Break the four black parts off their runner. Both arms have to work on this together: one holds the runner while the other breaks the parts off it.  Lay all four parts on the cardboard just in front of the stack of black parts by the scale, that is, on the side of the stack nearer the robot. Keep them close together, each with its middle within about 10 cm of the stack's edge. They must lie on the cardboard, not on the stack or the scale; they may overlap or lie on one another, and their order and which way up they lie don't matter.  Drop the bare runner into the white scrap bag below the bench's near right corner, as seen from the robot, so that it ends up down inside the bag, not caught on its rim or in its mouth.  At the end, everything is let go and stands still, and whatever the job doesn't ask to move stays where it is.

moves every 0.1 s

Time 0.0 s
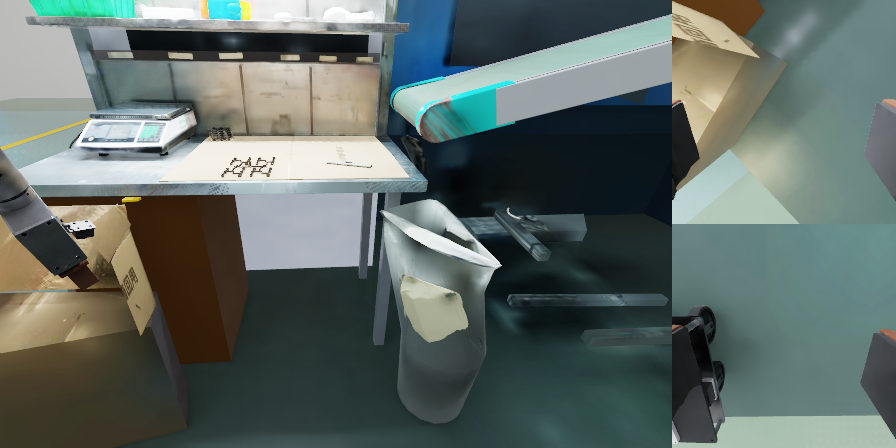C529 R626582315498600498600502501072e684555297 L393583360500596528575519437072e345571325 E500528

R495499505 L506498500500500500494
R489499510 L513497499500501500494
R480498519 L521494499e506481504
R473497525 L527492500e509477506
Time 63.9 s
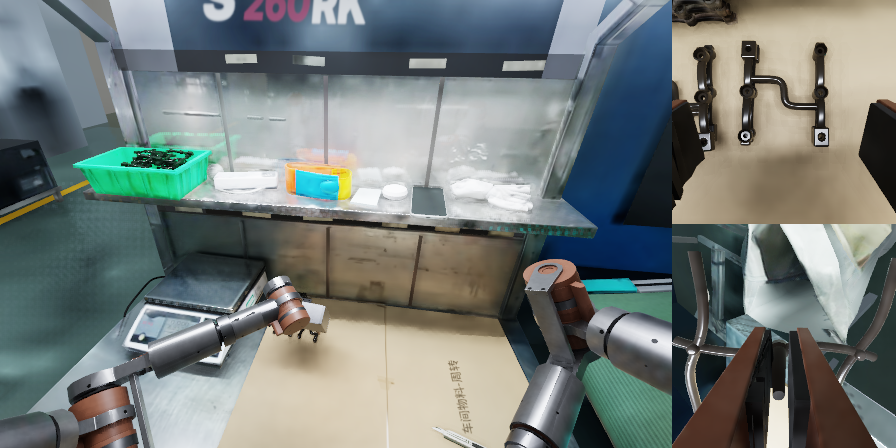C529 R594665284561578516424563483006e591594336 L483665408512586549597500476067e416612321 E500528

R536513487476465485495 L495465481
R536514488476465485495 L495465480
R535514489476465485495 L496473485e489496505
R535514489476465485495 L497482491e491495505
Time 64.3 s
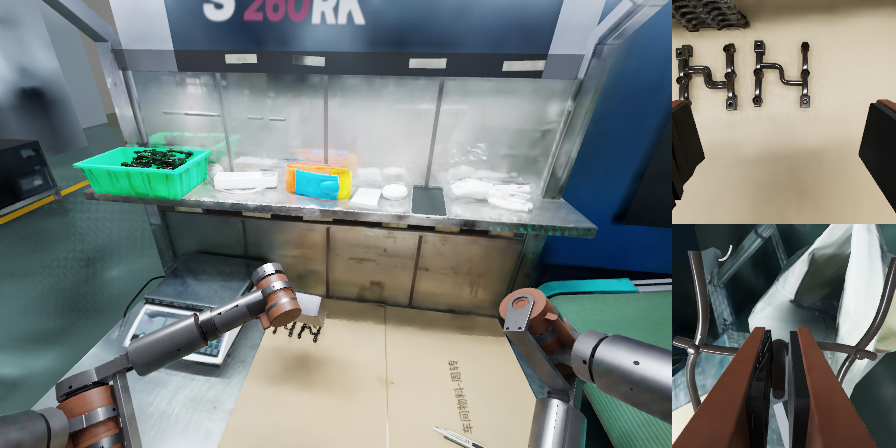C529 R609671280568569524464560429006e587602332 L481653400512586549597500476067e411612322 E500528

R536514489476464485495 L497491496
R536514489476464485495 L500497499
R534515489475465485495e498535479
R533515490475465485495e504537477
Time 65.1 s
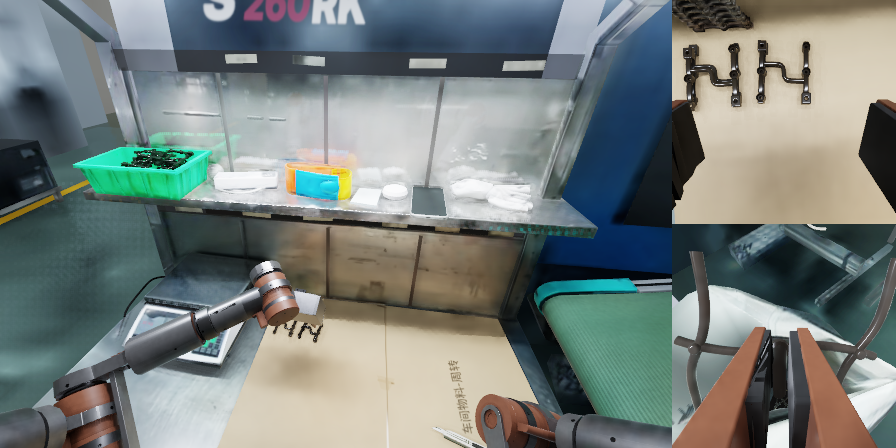C529 R632689279560560553562507422006e584626315 L481651400512586549597500476067e411612322 E500528

R505534517507488497495
R499532521507489497495
R497525517506492498495e510513488
R498518511504494499495e515511492
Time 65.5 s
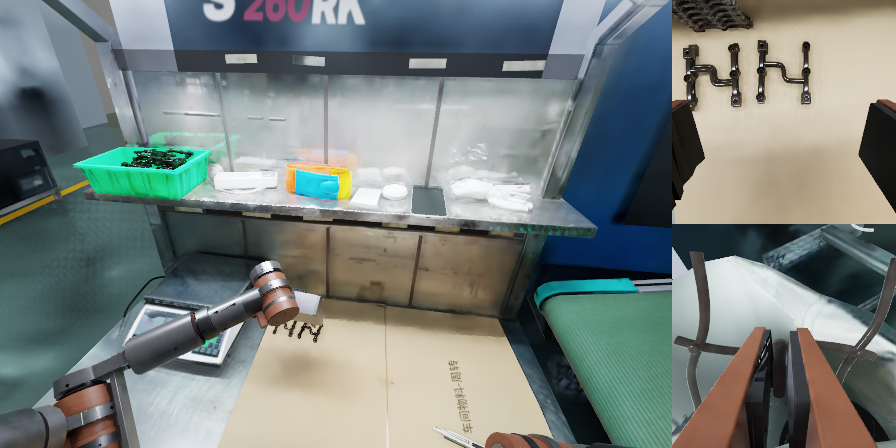C529 R632701287553552567573511433006e587633310 L481651400512586549597500476067e411612322 E500528

R502508504502498500495
hold
hold
hold
hold
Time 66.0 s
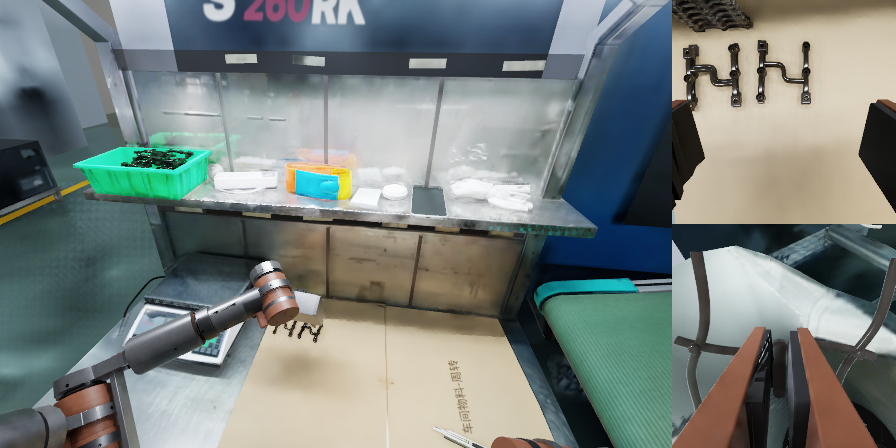C529 R632702288552552568574512434006e589634309 L481651400512586549597500476067e411612322 E500528

R500500500500500500540
R500500500500500500540
R500500500500500500524
hold
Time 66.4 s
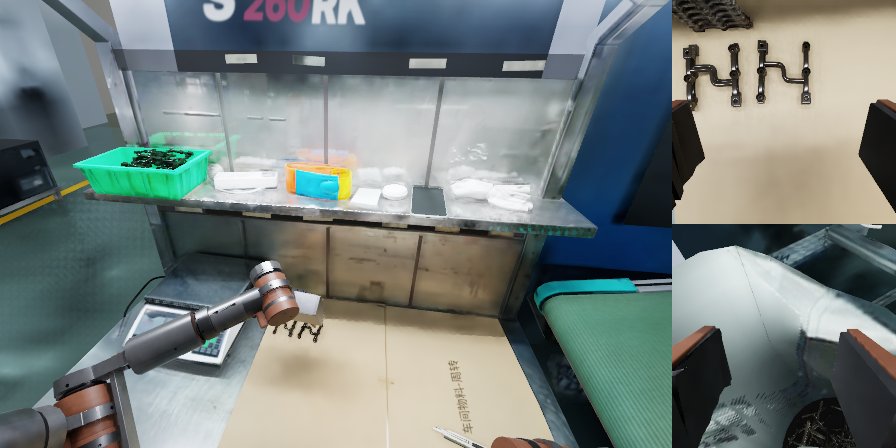C529 R632702288552552568574513434046e589634309 L481651400512586549597500476067e411612322 E500528

hold
hold
R499492497498500501527
R499485494497500502527
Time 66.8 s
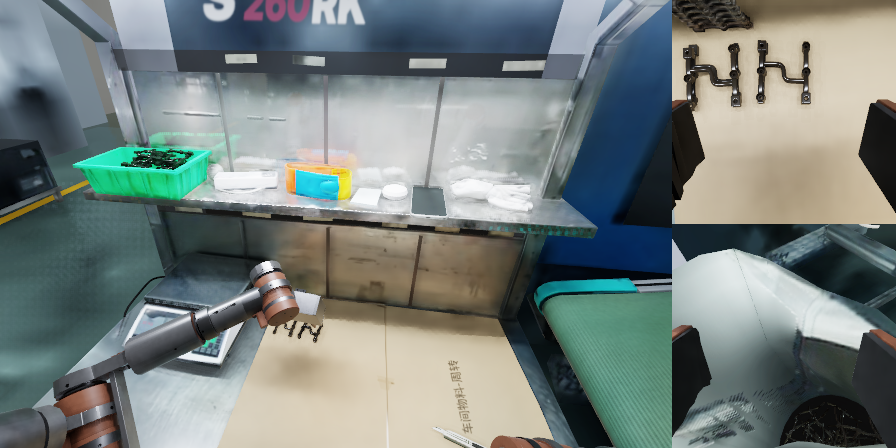C529 R632700287551554567574512434068e589633309 L481651400512586549597500476067e411612322 E500528

R498474492495500504509
R498466488493500505500e507492510
R498472491494499505500e508495507
R499480493496500504500
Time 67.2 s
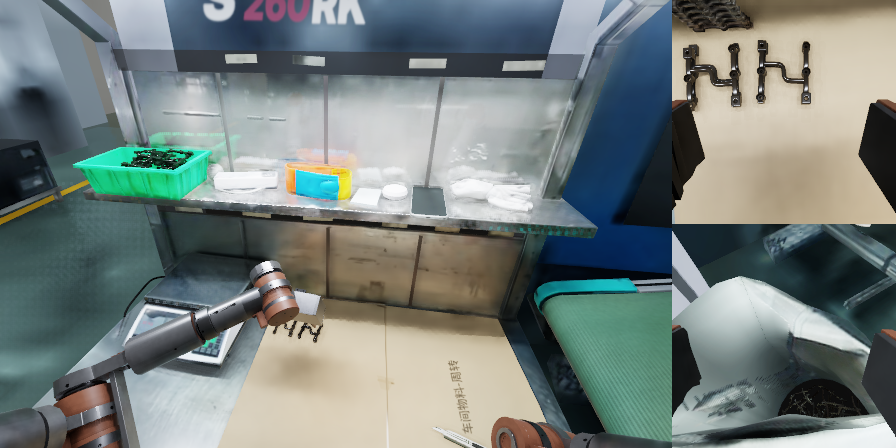C529 R631688282548562562574511433073e591631312 L481651400512586549597500476067e411612322 E500528

R499490496
R499498499
hold
hold
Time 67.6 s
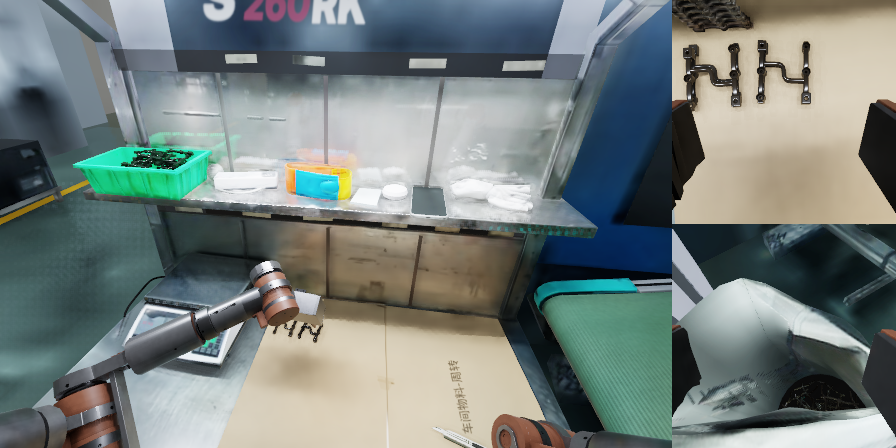C529 R631687282547563562574511433073e591631313 L481651400512586549597500476067e411612322 E500528

hold
hold
hold
hold
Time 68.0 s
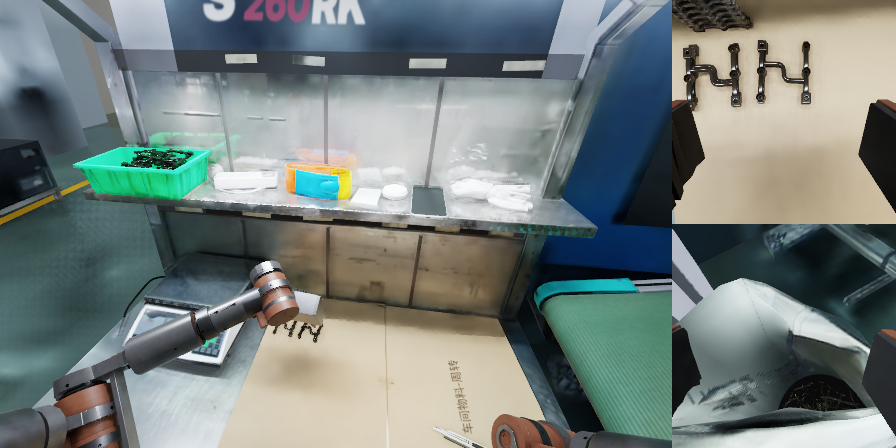C529 R631687282547563562574511433073e591631313 L481651400512586549597500476067e411612322 E500528

hold
hold
hold
hold
